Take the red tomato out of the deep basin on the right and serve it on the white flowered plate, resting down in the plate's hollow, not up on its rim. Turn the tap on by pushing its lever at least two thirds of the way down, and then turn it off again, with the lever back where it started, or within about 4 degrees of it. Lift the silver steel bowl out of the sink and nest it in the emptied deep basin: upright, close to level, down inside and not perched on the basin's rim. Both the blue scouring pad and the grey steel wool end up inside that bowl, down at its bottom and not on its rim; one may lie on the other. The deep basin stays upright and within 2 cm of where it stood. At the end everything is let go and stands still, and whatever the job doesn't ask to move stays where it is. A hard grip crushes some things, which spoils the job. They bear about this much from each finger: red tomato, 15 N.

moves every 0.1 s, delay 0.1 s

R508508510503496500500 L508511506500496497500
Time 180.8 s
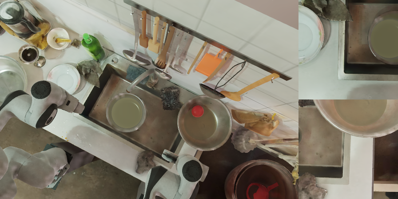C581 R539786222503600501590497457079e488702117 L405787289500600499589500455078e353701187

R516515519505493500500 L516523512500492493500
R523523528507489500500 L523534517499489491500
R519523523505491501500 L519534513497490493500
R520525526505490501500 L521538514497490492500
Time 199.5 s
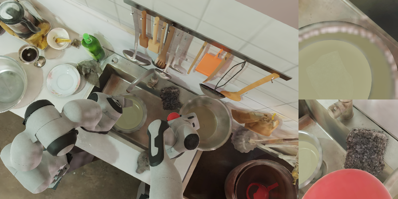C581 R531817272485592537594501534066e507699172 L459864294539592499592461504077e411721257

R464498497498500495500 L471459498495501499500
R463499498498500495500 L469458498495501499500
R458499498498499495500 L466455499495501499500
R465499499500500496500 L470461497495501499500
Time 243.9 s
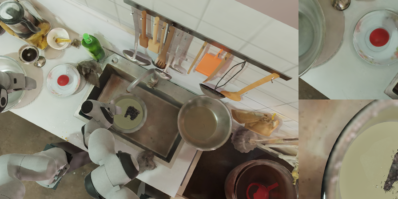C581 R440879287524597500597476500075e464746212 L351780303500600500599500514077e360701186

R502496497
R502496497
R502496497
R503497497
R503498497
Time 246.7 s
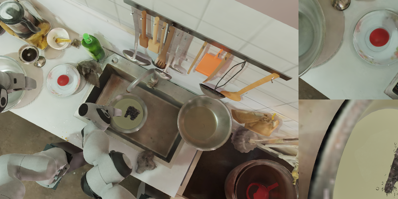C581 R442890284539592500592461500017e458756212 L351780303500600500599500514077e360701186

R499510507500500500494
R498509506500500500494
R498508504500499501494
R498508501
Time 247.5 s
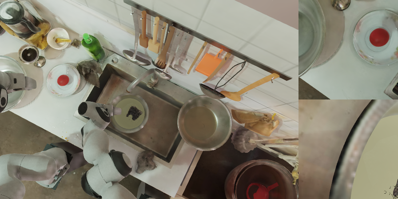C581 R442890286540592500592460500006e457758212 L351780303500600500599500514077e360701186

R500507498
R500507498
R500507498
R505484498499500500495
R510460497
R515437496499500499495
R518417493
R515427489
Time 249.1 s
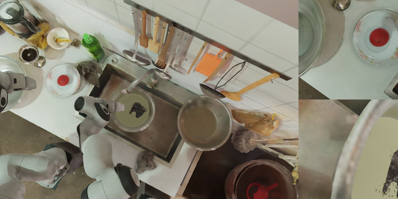C581 R452848288544590501590456497007e466728201 L351780303500600500599500514077e360701186

R525432472497498501493
R529431468498497501493
R538428463498497500493
R530443466498497501493
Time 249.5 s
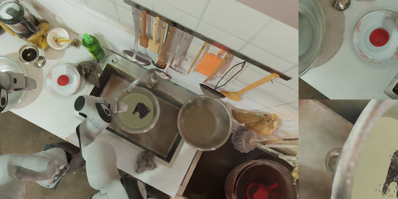C581 R458830286545589500589455497007e473717194 L351780303500600500599500514077e360701186

R533442462498497502493
R539444459498497502493
R548442456498497501493
R538455462498497502493
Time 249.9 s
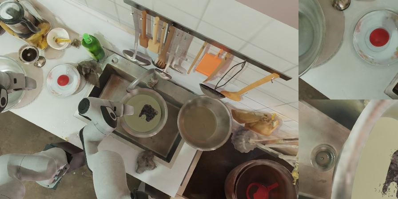C581 R468815280546589500589454497007e481707185 L351780303500600500599500514077e360701186

R538466465498496503493
R538477468498496503493
R544483470498496502493
R536487474498496502493
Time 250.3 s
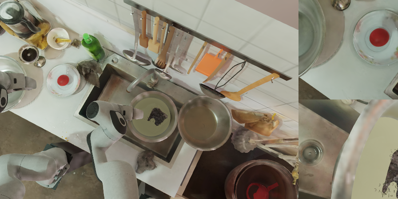C581 R480806275546589500589454497007e489701176 L351780303500600500599500514077e360701186

R538490476499496503493
R539492477500496503493
R543493478500496504493
R535495481500495504493
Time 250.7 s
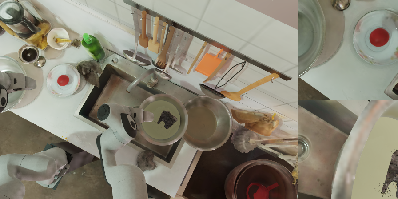C581 R492804272548588498588452497007e494699172 L351780303500600500599500514077e360701186

R536495481501495505493
R537495481501495505493
R541496480501495505493
R532496482501495505493
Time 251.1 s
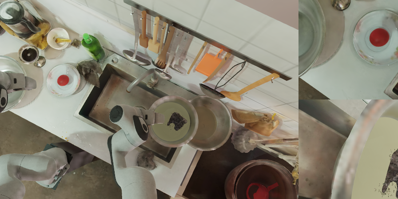C581 R505804269548588497588452497007e498698169 L351780303500600500599500514077e360701186

R533496481501495505493
R534496482501495504493
R538496481502495504493
R530496483502495505493
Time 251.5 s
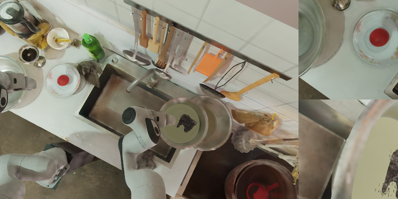C581 R517804267548588497588452497007e502697167 L351780303500600500599500514077e360701186

R531496483502495505493
R533496482502495505493
R537497482502495505493
R529497484501495505493
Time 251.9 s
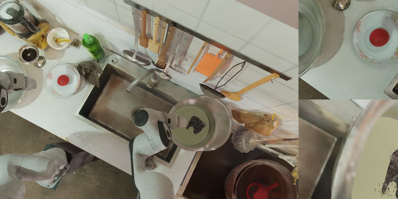C581 R529804265548588497588452497007e505697165 L351780303500600500599500514077e360701186

R528505487502495506493
R527513492502495508493
R530520494502495509493
R522518495501495508493
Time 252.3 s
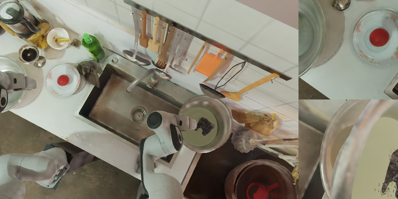C581 R540805263545589498589455497007e508697164 L351780303500600500599500514077e360701186

R514527501501496510493
R506535507501496512493
R503541512501497513493
R504536511501497510493
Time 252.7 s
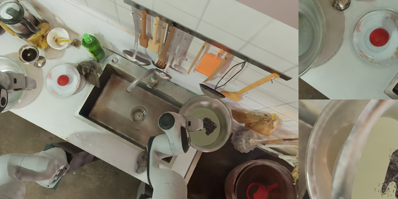C581 R546812264538593498593462498007e507698170 L351780303500600500599500514077e360701186

R505533511501497508493e498511531
R504528510502497507493e502510525
R502524509502497508493
R501519507503498507493
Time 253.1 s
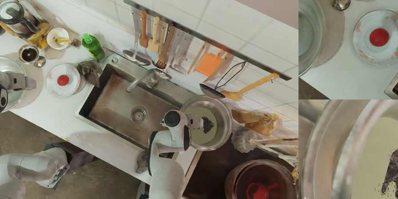C581 R548823266532595497595468499007e505702180 L351780303500600500599500514077e360701186

R499514507503498507493
R498510506503498506493
R498508505503497505493
R498507504503498505493
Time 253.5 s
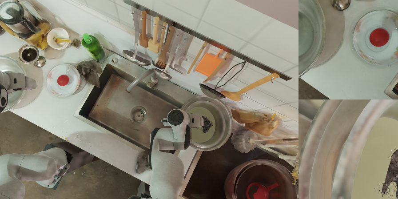C581 R549829267528596497596472499007e505704185 L351780303500600500599500514077e360701186

R499507504503498505493
R499507503503498505494
R499506503503498505494
R498504501503498504494
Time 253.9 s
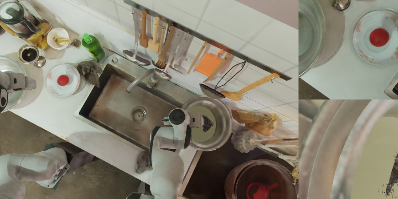C581 R549831268526597497597474499006e505705187 L351780303500600500599500514077e360701186

R498503501503498503494
R497501500503498503494
R497501500503498503494
R497500500503498503494
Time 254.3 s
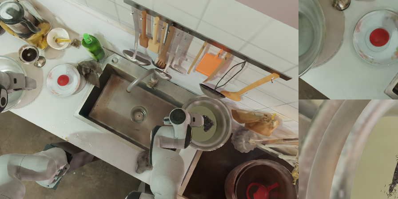C581 R549832268525597497597475499006e505706188 L351780303500600500599500514077e360701186

R497500500503498503494
R497500499502498503494
R497500498502498502495
R497500497
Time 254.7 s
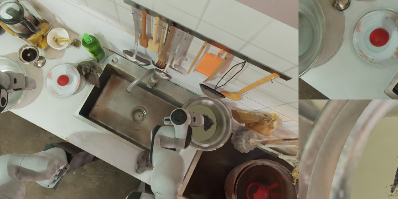C581 R549832269524597499597476500006e506706188 L351780303500600500599500514077e360701186

R497499497
R498499497
R498498497
R498497498
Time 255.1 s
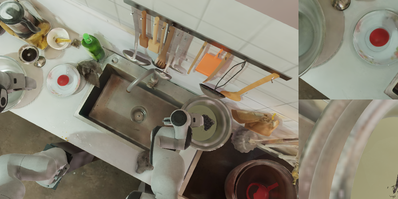C581 R549832269523597500597477501006e506706188 L351780303500600500599500514077e360701186

R499497498
R499497498
R499498498
hold
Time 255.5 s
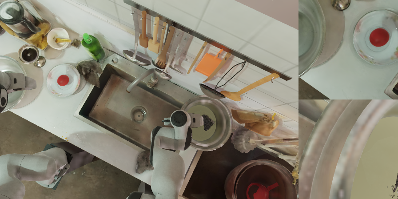C581 R549832269523597500597477501006e506706188 L351780303500600500599500514077e360701186

hold
hold
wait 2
R504497500499501492517
R508494500499501484517
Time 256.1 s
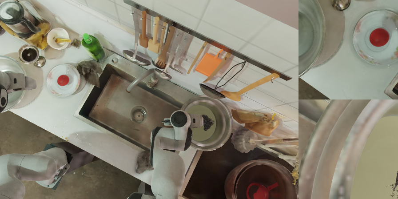C581 R549832268523597501597477501006e506705187 L351780303500600500599500514077e360701186

R508491501499501477516
R504491501500501473500
R502492501500502472500
R502493501500502471500
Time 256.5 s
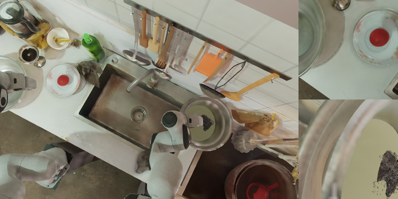C581 R550829268541591501591459502023e502705187 L351780303500600500599500514077e360701186

R503494503500502470500
R505494504501502469500
R506494506501502471500
R507494508501502473500
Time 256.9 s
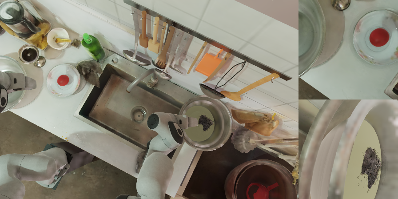C581 R548828266562578500578438502023e495705187 L351780303500600500599500514077e360701186

R509492510502501486507
R510492511502501498507
R510488510502501509520
R508484509502501517516
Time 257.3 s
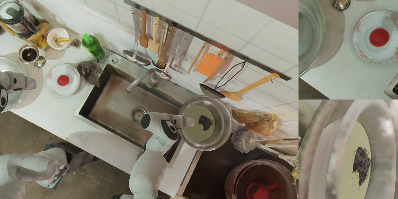C581 R548827266570572499572430501031e492706187 L351780303500600500599500514077e360701186

R495465508502500515525
R480446507502499509517
R467431506502499504509
R460423502
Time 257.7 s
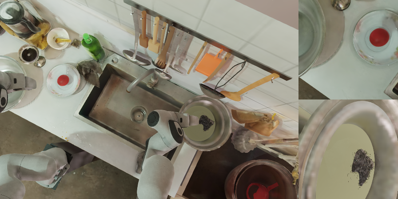C581 R548819268560580499580440500061e498702181 L351780303500600500599500514077e360701186

R470442500
R484464499
R497484498
R503496498
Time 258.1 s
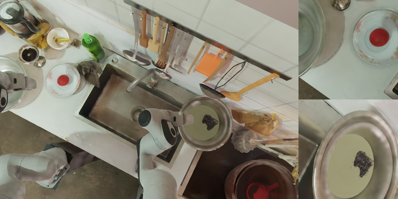C581 R538802269558582502582442500060e505697167 L351780303500600500599500514077e360701186

R503501498498501498500
R503501499
R503500501
R502500502
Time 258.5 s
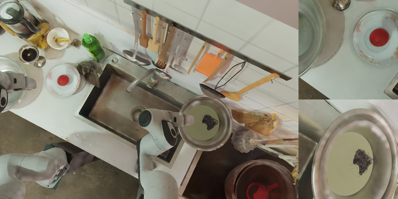C581 R538802268558582501582442500060e506697167 L351780303500600500599500514077e360701186

R502500503
R501499503
R501499503
R501498503
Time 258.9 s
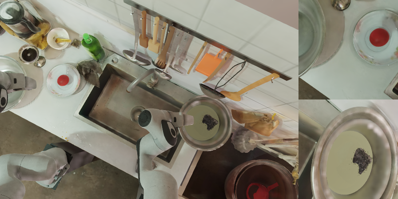C581 R539802268558581500581442501060e505697167 L351780303500600500599500514077e360701186

R501499503
R501499502
hold
hold
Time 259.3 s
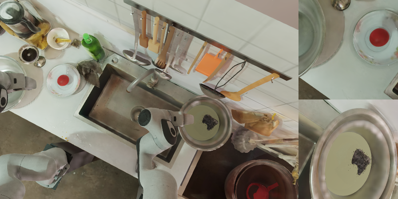C581 R539802268559581500581441500060e505697167 L351780303500600500599500514077e360701186

hold
hold
hold
hold
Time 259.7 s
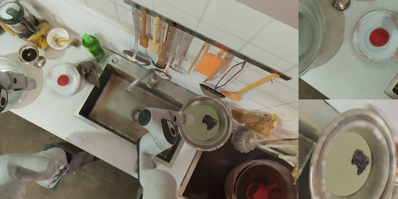C581 R539802269559581500581441500060e505697168 L351780303500600500599500514077e360701186

hold
hold
hold
hold
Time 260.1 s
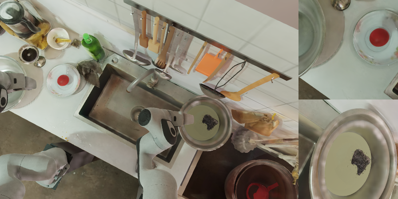C581 R539802269559581500581441500060e505697168 L351780303500600500599500514077e360701186

hold
hold
hold
hold
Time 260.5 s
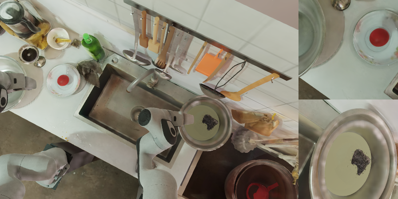C581 R539802269559581500581441500060e505697168 L351780303500600500599500514077e360701186

done
